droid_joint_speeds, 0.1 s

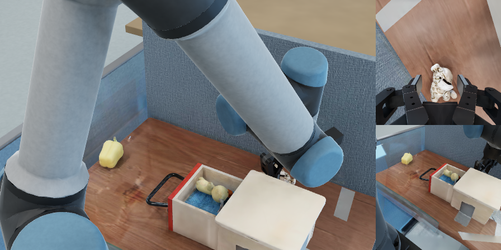R joints -212 -71 126 -152 -81 85, 509 -120 45, 19 6 -98, -88 46 -14, 54. Camera -243 -324 717, 69 41 -59, 51 -86 0

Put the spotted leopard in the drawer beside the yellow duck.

[-0.01, 0.00, 0.02, -0.04, 0.02, -0.03, 0.84]
